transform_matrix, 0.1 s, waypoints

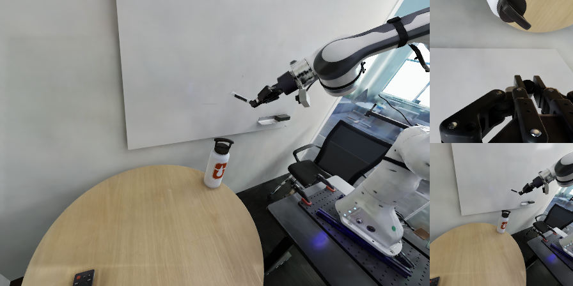R 457 277 458, 47 41 -78, -29 91 31, 17. Camera -10 800 671, 66 -53 -54, -50 -84 21
matrix: -0.837 -0.287 0.466 0.457 -0.081 0.907 0.414 0.277 -0.541 0.309 -0.782 0.458; gripper: 0.017

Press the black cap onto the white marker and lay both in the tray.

matrix: -0.728 0.152 0.668 0.538 0.421 0.868 0.262 0.200 -0.540 0.473 -0.696 0.453; gripper: 0.000
